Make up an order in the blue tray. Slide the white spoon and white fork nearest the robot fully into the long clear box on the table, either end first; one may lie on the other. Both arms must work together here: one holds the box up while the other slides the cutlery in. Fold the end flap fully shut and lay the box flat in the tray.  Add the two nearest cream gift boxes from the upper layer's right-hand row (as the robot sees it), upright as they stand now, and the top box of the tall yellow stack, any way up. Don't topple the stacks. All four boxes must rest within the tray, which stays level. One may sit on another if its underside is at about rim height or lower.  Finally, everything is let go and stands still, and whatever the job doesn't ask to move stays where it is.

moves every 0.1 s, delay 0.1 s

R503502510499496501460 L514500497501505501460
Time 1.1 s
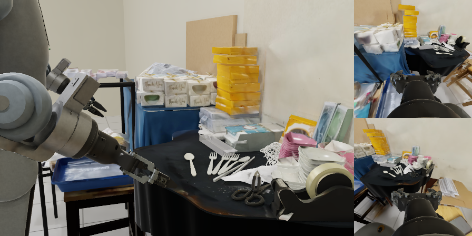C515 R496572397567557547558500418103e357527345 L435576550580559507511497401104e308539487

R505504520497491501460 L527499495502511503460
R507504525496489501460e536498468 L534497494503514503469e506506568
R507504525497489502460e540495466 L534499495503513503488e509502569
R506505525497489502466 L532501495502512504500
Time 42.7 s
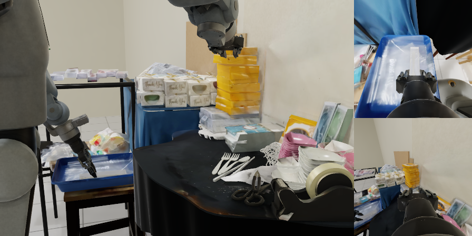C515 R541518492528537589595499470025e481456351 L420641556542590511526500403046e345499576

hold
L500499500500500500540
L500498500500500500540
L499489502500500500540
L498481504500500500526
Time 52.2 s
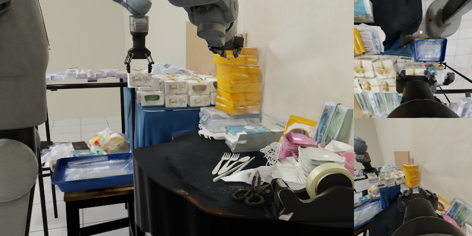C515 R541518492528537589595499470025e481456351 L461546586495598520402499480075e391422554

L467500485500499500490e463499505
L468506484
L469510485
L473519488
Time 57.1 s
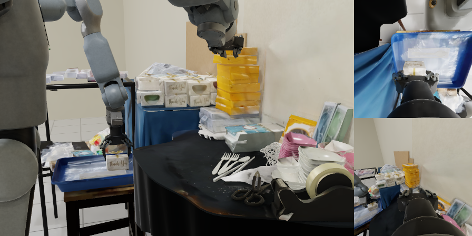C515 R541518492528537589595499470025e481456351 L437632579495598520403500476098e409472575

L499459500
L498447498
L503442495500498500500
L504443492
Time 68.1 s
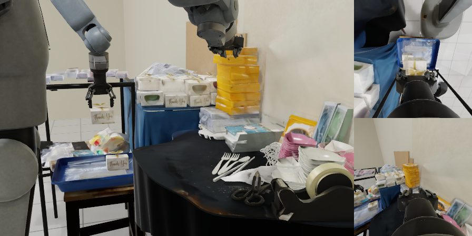C515 R541518492528537589595499470025e481456351 L422584577494598520404500472074e374436568

L484531501500501501490
L484531503
L484531503500501500490
L484531504
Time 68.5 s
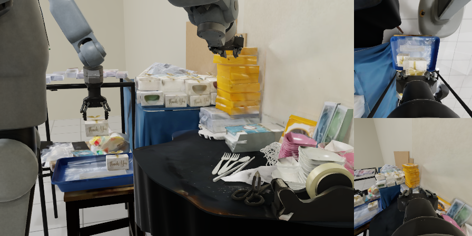C515 R541518492528537589595499470025e481456351 L417595577494598520404500474074e376444573

L485532503
L488532504
L491533504500501500490
L492533504e511526509
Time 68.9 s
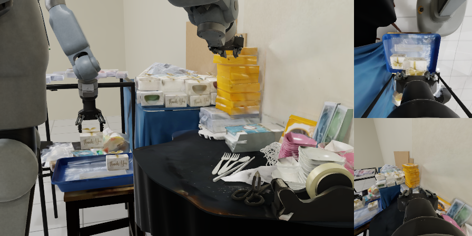C515 R541518492528537589595499470025e481456351 L411608577495598519403500475074e377454577

L494534504e513527508
L495534503
L497520504
L499518504
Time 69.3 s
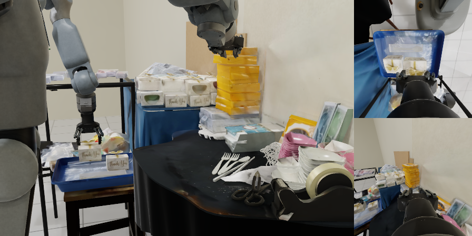C515 R541518492528537589595499470025e481456351 L409621577495598519403499475074e381465580

L503521504
L499521503
L500512504
L502509504e514505499
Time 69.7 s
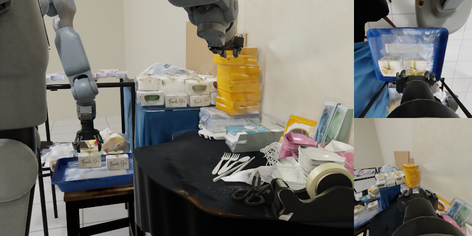C515 R541518492528537589595499470025e481456351 L408629577495598519403500475074e384471581

L502510503e516506499
L501510502
L501509502
L503507502
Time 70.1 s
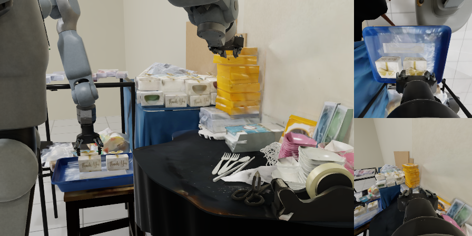C515 R541518492528537589595499470025e481456351 L408633577494598519403499475074e388473581

L503506503
L502506502
L502506502e513503498
L502505502e514502498
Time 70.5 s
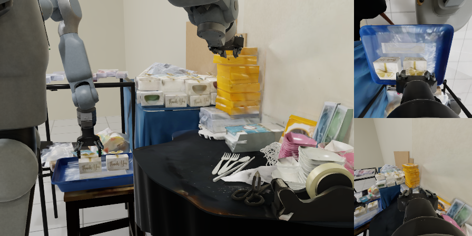C515 R541518492528537589595499470025e481456351 L408636577495598519403500475074e390475581

L501503503
L500501502
L501500502
L502500502
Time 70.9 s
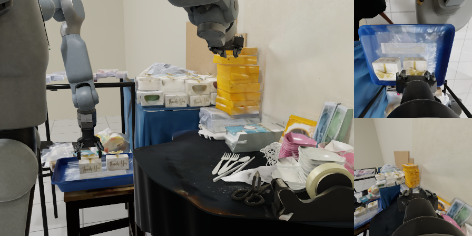C515 R541518492528537589595499470025e481456351 L408637578495598519403500475074e392476581

L502500502
L502500502
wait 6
L500499500500500500516
L500498500500500500516
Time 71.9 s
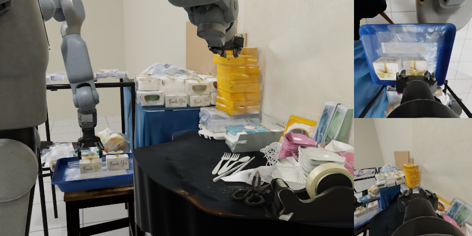C515 R541518492528537589595499470025e481456351 L409637578495598520403500475077e392475580

L500487500500500500513
L499476499
L502459499e485462496
L504447498500500499500e480451492
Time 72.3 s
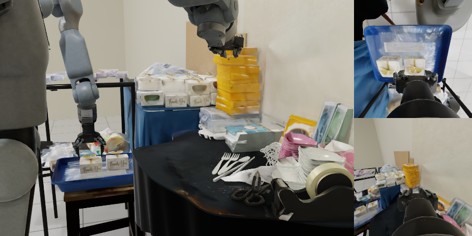C515 R541518492528537589595499470025e481456351 L408630578494598520403499475089e389469580

L515444497499502494500
L521446496498503491500
L524447497498503490500
L526447498498503489500
